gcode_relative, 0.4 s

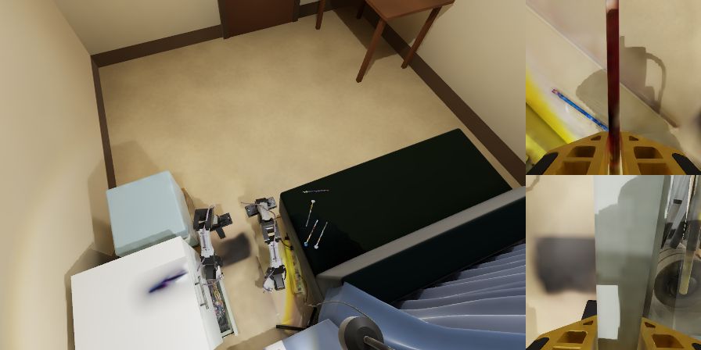R 257 -238 183, -1 3 -100, 1 -100 -3, 19. L 445 53 85, 5 -23 -97, -75 -65 12, 6. Camera 609 -64 1914, -43 17 -89, 36 93 0

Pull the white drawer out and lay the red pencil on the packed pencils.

T1 G91 G1 X0.0 Y0.0 Z0.0 A0.0 B0.0 C0.0 S0.0
T2 G91 G1 X-3.2 Y32.4 Z45.3 A-1.0 B1.2 C10.5 S0.0
